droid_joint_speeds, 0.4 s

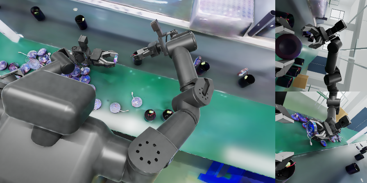R joints -62 -26 62 -60 -35 40 85, 467 -48 145, -41 79 -46, 79 5 -61, 69. L joints -14 38 -37 -86 48 -8 -56, 407 56 133, 17 -98 7, -96 -15 23, 60. Camera 54 -190 921, 28 9 -96, 34 -94 1

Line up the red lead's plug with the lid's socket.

[-0.21, 0.13, 0.21, 0.08, 0.38, -0.32, -0.04, 0.34, -0.10, -0.03, 0.08, 0.07, 0.23, 0.61, -0.06, 0.82]
